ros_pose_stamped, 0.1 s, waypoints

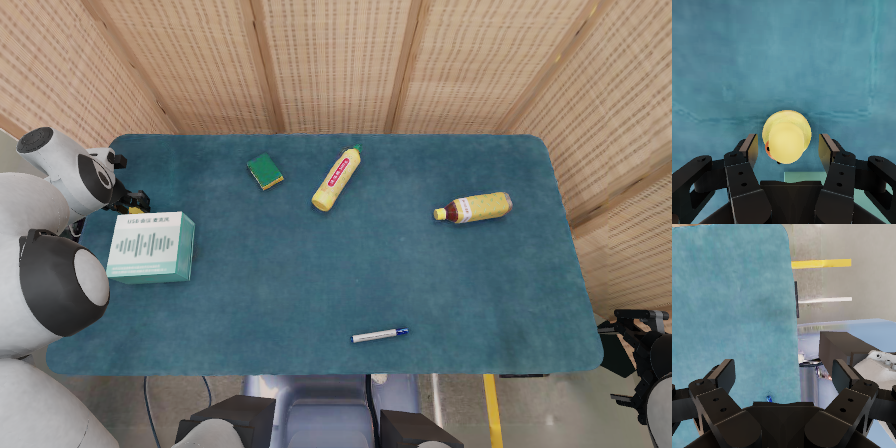R 264 -427 344, 0 -2 -100, -100 -1 0, 85. L 559 593 33, 0 -1 -100, 16 -99 1, 54. Camera 242 -3 881, 36 3 -93, 9 -100 1
right_pose: {position: {x: 0.2636, y: -0.4265, z: 0.3445}, orientation: {x: 0.712, y: -0.702, z: 0.008, w: 0.009}}
right_gripper: {position: 0.0850}
left_pose: {position: {x: 0.5593, y: 0.5929, z: 0.0329}, orientation: {x: 0.997, y: 0.083, z: -0.002, w: 0.005}}
left_gripper: {position: 0.0543}

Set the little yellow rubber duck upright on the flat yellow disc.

right_pose: {position: {x: 0.2633, y: -0.4272, z: 0.3448}, orientation: {x: 0.712, y: -0.702, z: 0.008, w: 0.009}}
left_pose: {position: {x: 0.5606, y: 0.5938, z: 0.0341}, orientation: {x: 0.997, y: 0.082, z: -0.003, w: 0.001}}
left_gripper: {position: 0.0583}
